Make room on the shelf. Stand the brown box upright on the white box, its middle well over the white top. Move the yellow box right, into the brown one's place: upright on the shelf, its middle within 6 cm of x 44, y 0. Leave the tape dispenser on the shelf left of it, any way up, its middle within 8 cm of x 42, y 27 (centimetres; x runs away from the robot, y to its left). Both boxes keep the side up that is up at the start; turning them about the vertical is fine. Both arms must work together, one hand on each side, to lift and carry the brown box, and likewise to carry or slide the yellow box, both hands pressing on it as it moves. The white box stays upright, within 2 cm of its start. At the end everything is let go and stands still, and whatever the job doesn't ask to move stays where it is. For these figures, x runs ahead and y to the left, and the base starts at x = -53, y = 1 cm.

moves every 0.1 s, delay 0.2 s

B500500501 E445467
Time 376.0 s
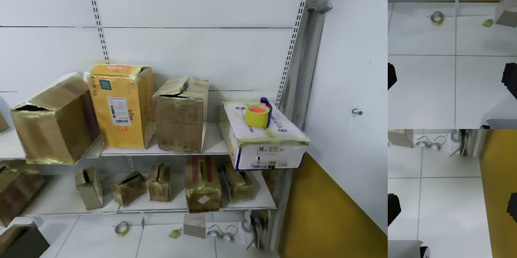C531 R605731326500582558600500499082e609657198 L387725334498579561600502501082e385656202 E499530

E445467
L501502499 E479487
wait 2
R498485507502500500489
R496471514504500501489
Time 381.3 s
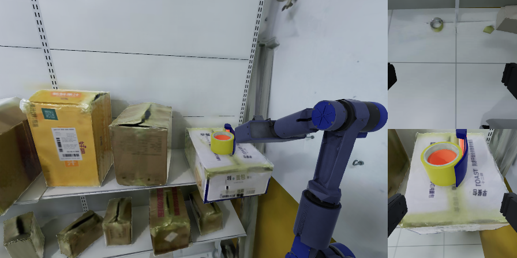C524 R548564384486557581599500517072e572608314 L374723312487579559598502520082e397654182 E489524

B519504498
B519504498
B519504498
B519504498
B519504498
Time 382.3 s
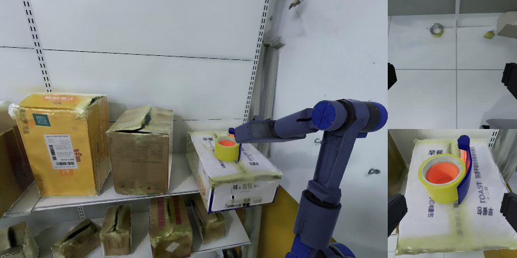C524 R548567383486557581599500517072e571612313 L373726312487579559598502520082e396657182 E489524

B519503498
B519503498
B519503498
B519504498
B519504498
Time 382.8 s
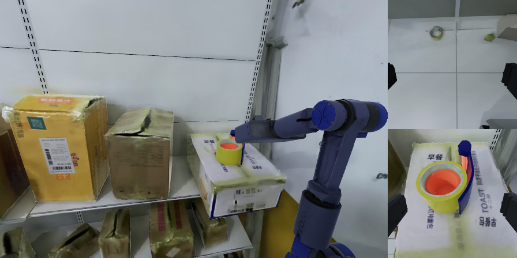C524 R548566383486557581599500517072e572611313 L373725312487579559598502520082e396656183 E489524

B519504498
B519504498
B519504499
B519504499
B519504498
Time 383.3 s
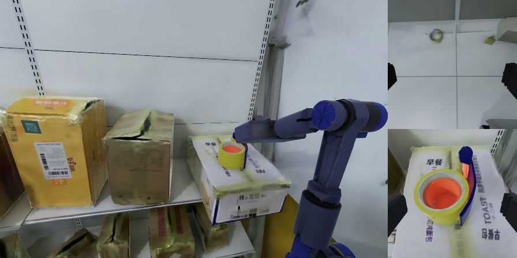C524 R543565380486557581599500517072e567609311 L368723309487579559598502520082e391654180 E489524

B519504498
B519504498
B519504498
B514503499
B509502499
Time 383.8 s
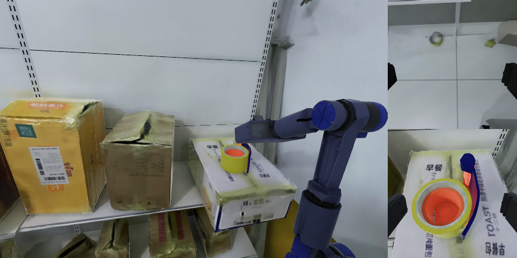C523 R546562385486557581599500517072e570606315 L372721314487579559598502520082e395652184 E489524

hold
hold
hold
hold
hold
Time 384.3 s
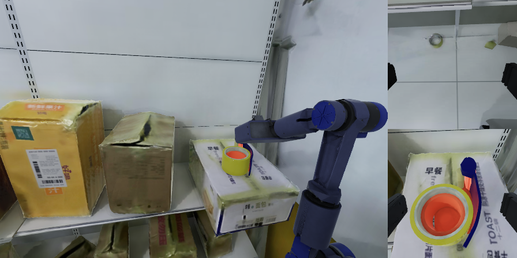C524 R550562380484557581598500519071e575606311 L377721305485579559598502522082e403652176 E489524

R502506513500501499500
R503511527500501497500
R505516539501501496500
R506518545501501496500
R506521542501501496500
R505520535501501497500
R503521526
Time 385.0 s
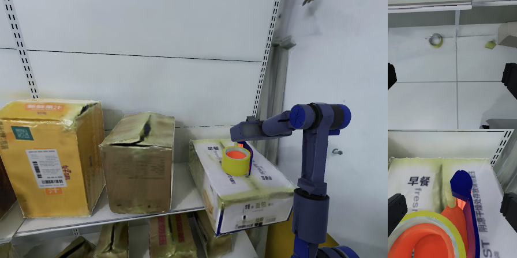C524 R551569398489556582598494517071e579609311 L377721305485579559598502522082e403652176 E489524

R501522519
R500519513
R500515509
R500508504
hold
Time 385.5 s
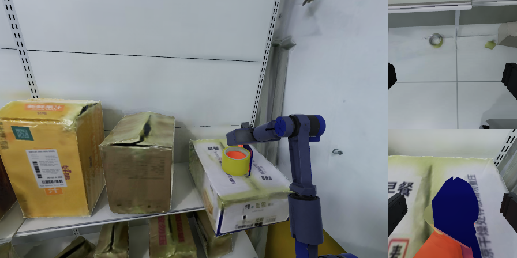C524 R552579409491556582598492517071e582612310 L377721305485579559598502522082e403652176 E489524

hold
hold
R500500501500500499460
R500500500500500499460
R500500500500500500460
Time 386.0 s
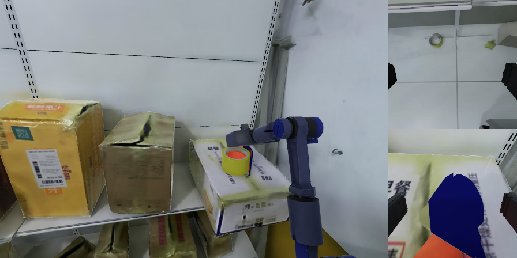C524 R552580410491556582598492517065e582613309 L377721305485579559598502522082e403652176 E489524

R500500500500500500460
R500500500500500500471
R500500500500500500471
R500501500500500500471
hold
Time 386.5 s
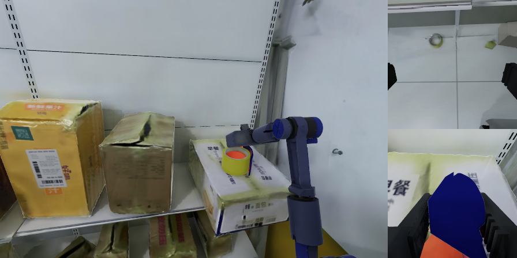C524 R552581410491556582598492517030e581612310 L377721305485579559598502522082e403652176 E489524

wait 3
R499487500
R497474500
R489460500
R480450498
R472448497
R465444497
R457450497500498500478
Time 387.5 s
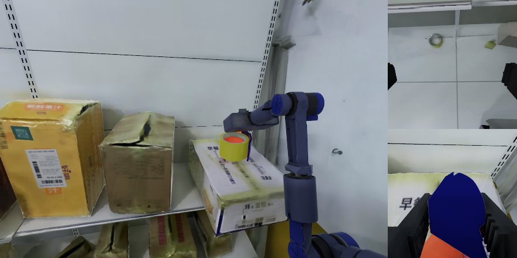C524 R548567410491557582598491517030e577601315 L377721305485579559598502522082e403652176 E489524

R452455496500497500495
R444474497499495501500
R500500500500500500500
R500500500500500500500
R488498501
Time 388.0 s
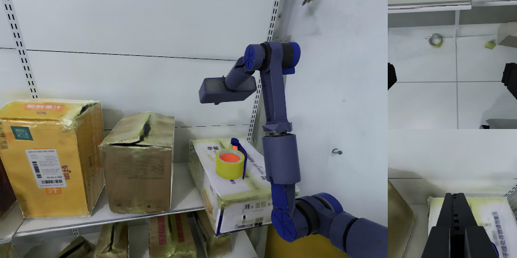C524 R525543408487556582598492521000e562577317 L377721305485579559597502522082e403652176 E489524

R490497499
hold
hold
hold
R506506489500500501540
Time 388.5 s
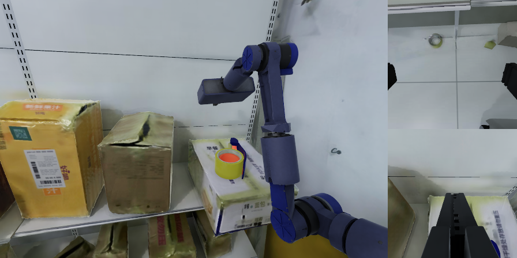C524 R523543407487557581597492521000e562578316 L377721305485580559597502522082e403652176 E489524

R511512478500501501540
R516520468499501502540
R519523461499501503540
R520524461499501502526
R520523462499501502510
R518520466
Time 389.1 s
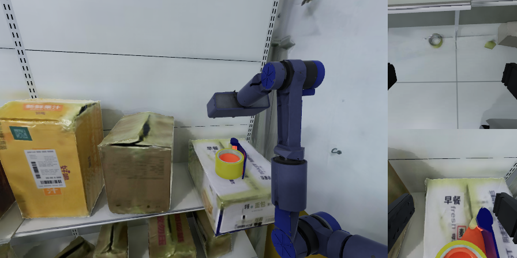C524 R532551393486557581598496519064e564590314 L377721305485580559597502522082e403652176 E489524

R516519470500501502500
R513515475
R510512480499501501500
R508510484
R506507488e495510491
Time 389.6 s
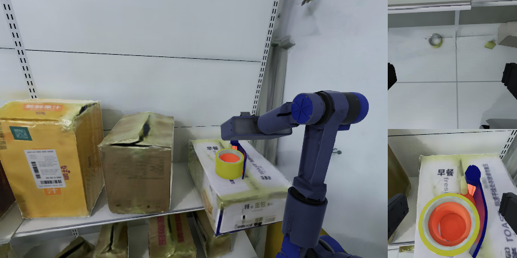C524 R540560377486557581598499517070e568603309 L377721305485580559597502522082e403652176 E489524

R503503494e493506493
R499501498
hold
hold
hold
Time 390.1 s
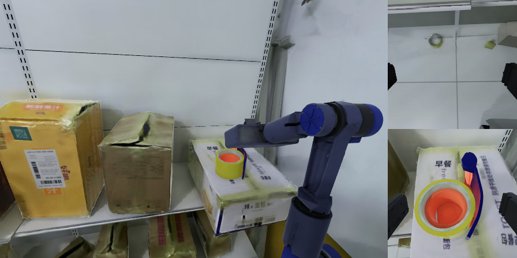C524 R542562373486558581599499517070e567606307 L377721305485580559597502522082e403652176 E489524

R502505515501500499500
R505510529502500498500
R507515540502500496500
R507517548503500496500
R506518545503500496500
R506518539502500496500
R504521530
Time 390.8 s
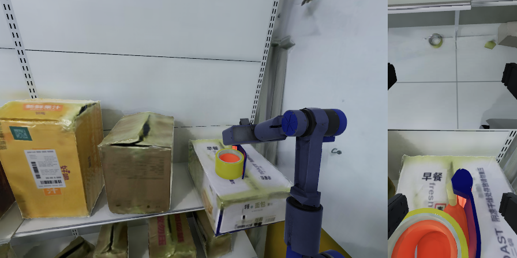C524 R544568389488555583598495517070e572610307 L377721305485580559597502522082e403652176 E489524

R502522521
R500519514
R500515509
R501507504
R500502501
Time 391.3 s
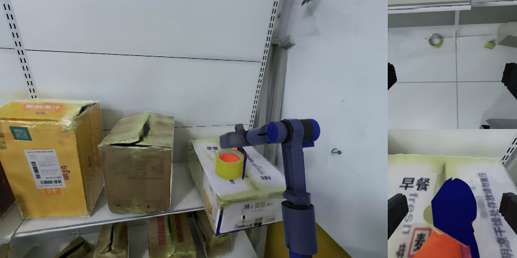C524 R545579404490553584598491517070e577614306 L377721305485580559597502522082e403652176 E489524

hold
hold
R500499500500500500460
R500499500500500500460
R500500500500500500460
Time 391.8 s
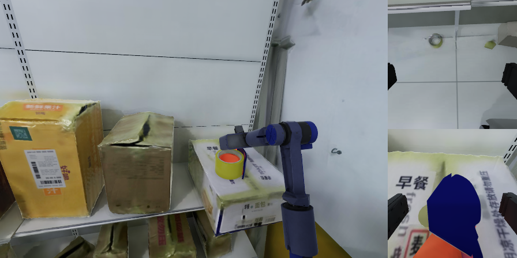C524 R545580405490554584598491517063e577615306 L377721305485580559597502522082e403652176 E489524

R500500500500500500460
R500499500500500500471
R500500500500500500471
R500500500500500500471
hold
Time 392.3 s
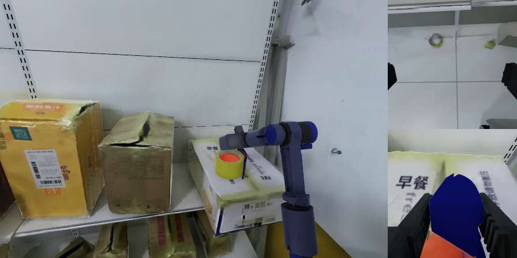C524 R545580405490554584598491517030e577615306 L377721305485580559597502522082e403652176 E489524

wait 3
R500495500
R500491500
R500489500
R501487500
R500489500
R500492500
R500495500
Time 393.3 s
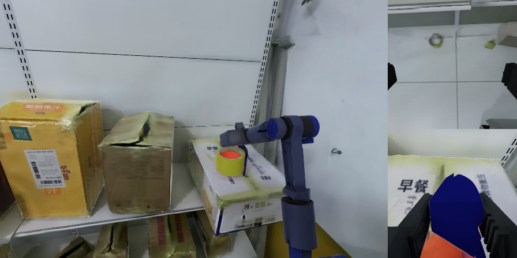C524 R546577405491555583598490517030e577612307 L377721305485580559597502522082e403652176 E489524

hold
hold
hold
hold
hold
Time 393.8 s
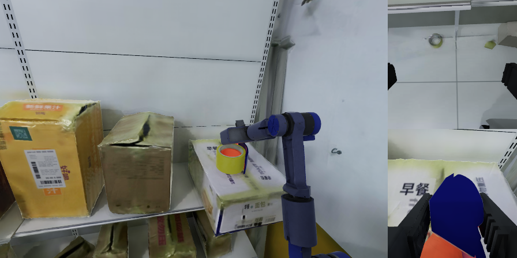C524 R546575405491554583598491517030e576610309 L377721305485580559597502522082e403652176 E489524

hold
R496487500
R492473499
R482458499
R473449498
R467447497
R464449498
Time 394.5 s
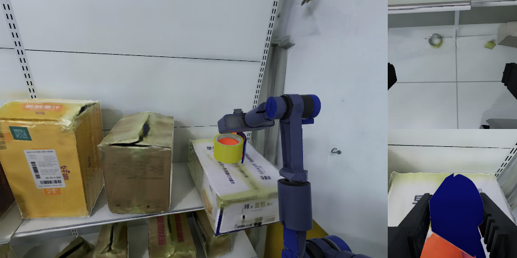C524 R541562405491555583598491517030e571601312 L377721305485580559597502522082e403652176 E489524

R454463499500497501490
R444477501499493502490
R438488502498491502490
R438497503498491502490
R438499502498491502490
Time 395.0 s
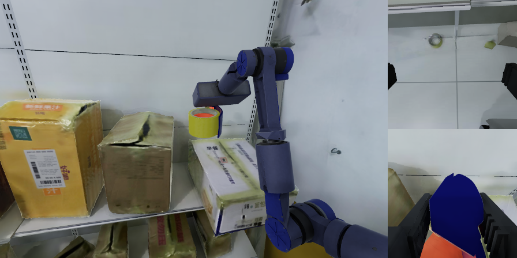C524 R516543405485555582597492523030e557579313 L377721305485580559597502522082e403652176 E489524

R438499502498490502490
R439500502498491502490
R439499502498491503490
R448504501499492502490
R458511500499495501490
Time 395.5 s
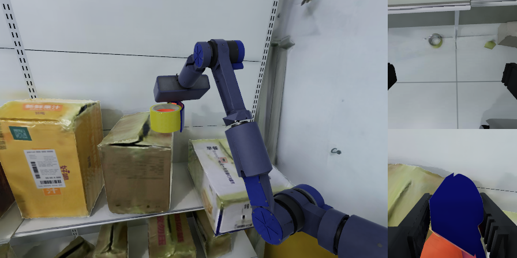C524 R483543406469557576592497540030e547567308 L377721305485580559597502522082e403652176 E489524

R470517499499497501490
R478519497
R487517498e502507501
R492513499e505505504
R497507500
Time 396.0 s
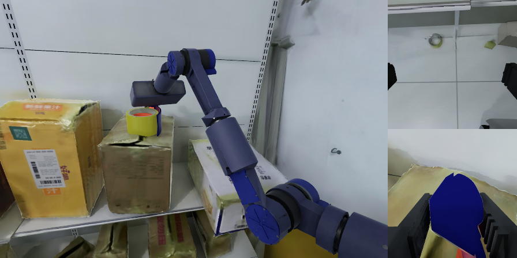C524 R466548405462557573589500546030e542561305 L377721305485580559597502522082e403652176 E489524

hold
hold
hold
R500500500500500500540
R500501500500500500540
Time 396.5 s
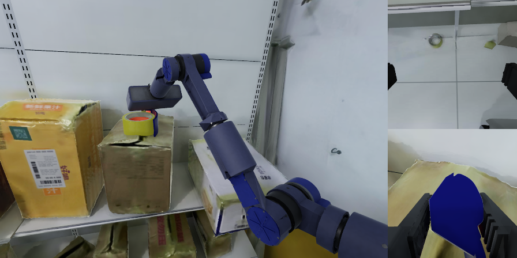C524 R463551404462557573588500547030e543562305 L377721305485580559597502522082e403652176 E489524

R500500500500499500540
R500500500500499500529
R500500500500500500512
hold
hold
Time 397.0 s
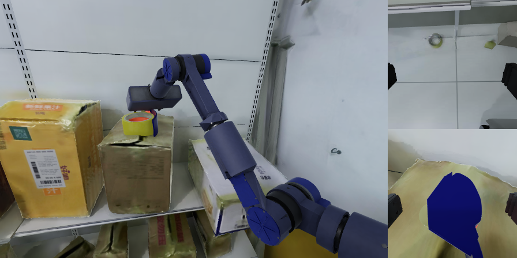C524 R463551404461557572588500547080e543562305 L377721305485580559597502522082e403652176 E489524

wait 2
L500499500
R500499500
R502490495 L504487503502503503500
R505481489 L508476506504506506500
R510471480500502503500 L513461509506510510500
R515466473499504505500 L516449510507513513500
R521479474498508512500e507518504 L518443511508515515500
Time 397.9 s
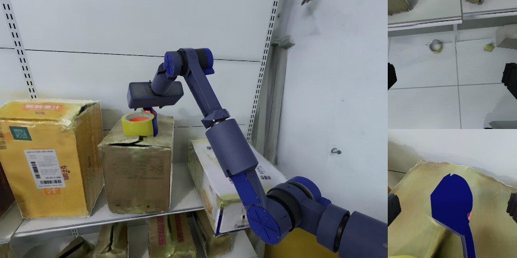C524 R464549402462558572588500547082e543562305 L379716306485577562598505518082e403651175 E489524

R526493476497511518500e509535504 L519438512509516516500
R528501479497512518500 L520438512510515516500
R527504480497512519500 L520437513510516516500
R526505479497512519500 L520438513509516516500
R527505479496512519500 L519437513509516517500
